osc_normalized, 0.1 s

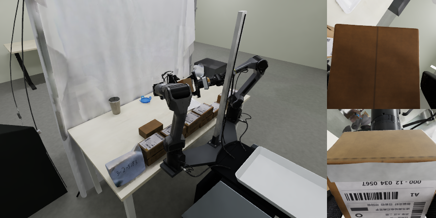R 201 -6 316, 48 87 -11, 56 -21 80, 78. L 239 6 302, 14 -93 -33, 56 -20 80, 98. Camera -414 759 815, 60 -57 -56, -69 -73 0

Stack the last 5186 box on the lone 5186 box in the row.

[0.000, 0.000, 0.000, 0.000, 0.000, 0.000, -0.40, -0.011, 0.040, 0.013, 0.006, -0.001, -0.010, -1.00]
